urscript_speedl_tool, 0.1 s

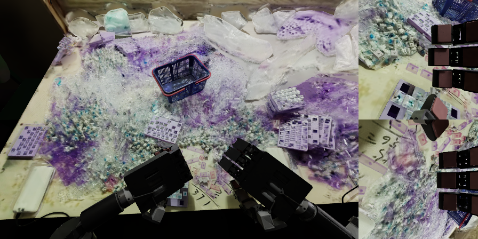R 177 513 118, -85 53 -2, -9 -11 99, 36, tips -23 92 161, -34 129 158, -38 149 132, -36 167 106. L -26 566 128, 66 74 -13, -26 5 -97, 18, tips -18 -100 155, -33 -119 139, -41 -134 111, -39 -153 86. Camera 619, 1 85 53, 100 -2 0

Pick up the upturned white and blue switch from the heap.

speedl(in_tool([0.000, 0.000, 0.000, 0.00, 0.00, 0.00]), a=5) # right
rq_move(179) # right
set_thumb([0.000, 0.000, 0.000]) # right
set_index([0.000, 0.000, 0.000]) # right
set_middle([0.000, 0.000, 0.000]) # right
set_ring([0.000, 0.000, 0.000]) # right
speedl(in_tool([0.012, 0.009, 0.003, 0.00, 0.00, 0.00]), a=5) # left
rq_move(219) # left
set_thumb([0.000, 0.000, 0.000]) # left
set_index([0.000, 0.000, 0.000]) # left
set_middle([0.000, 0.000, 0.000]) # left
set_ring([0.000, 0.000, 0.000]) # left
